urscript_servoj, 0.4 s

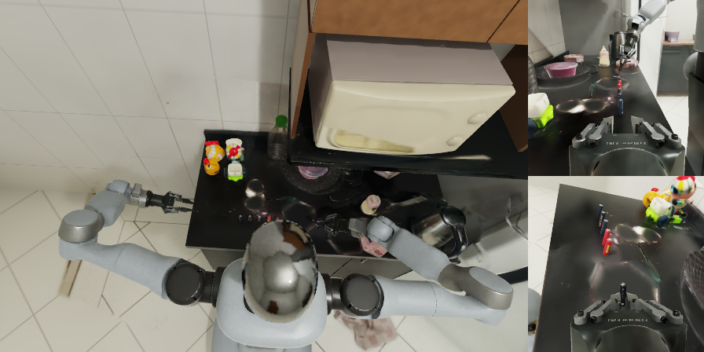R joints -155 -3 81 117 32 7 -25, 347 -191 71, 32 71 -62, 94 -18 27, 9. L joints 154 14 -69 -68 -88 -44 88, 359 337 123, 0 -95 -30, -100 0 0, 28. Camera -113 34 1262, 49 1 -87, 6 -100 2
servoj([-2.7075, -0.0519, 1.4128, 2.0373, 0.5626, 0.1283, -0.4395]) # right
rq_move(231) # right
servoj([2.6854, 0.2468, -1.2092, -1.1836, -1.5330, -0.7656, 1.5280]) # left
rq_move(184) # left

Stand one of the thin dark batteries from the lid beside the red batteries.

servoj([-2.9069, -0.3732, 1.2679, 2.0115, 0.9329, 0.3635, 0.0492]) # right
rq_move(255) # right
rq_move(183) # left
